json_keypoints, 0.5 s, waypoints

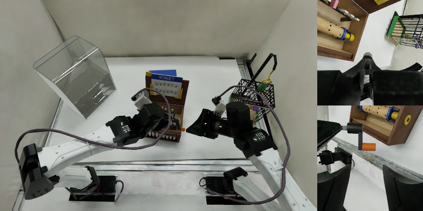R 185 -131 221, 45 68 -58, 14 -69 -71, 56. L 235 -28 230, 69 -41 -59, 20 -68 71, 8. Camera -80 2 882, 50 1 -87, 1 -100 -1
{"right": {"points": [130.3, -213.1, 289.9, 179.5, -105.2, 247.7, 189.9, -157.8, 193.9]}, "left": {"points": [152.2, 21.5, 300.6, 238.1, -37.6, 239.6, 232.6, -18.8, 219.9]}}

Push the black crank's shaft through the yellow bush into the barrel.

{"right": {"points": [152.3, -175.1, 260.4, 203.4, -67.7, 219.1, 212.6, -120.0, 164.6]}, "left": {"points": [152.0, 21.9, 300.1, 237.0, -34.3, 235.9, 233.0, -20.7, 221.8]}}
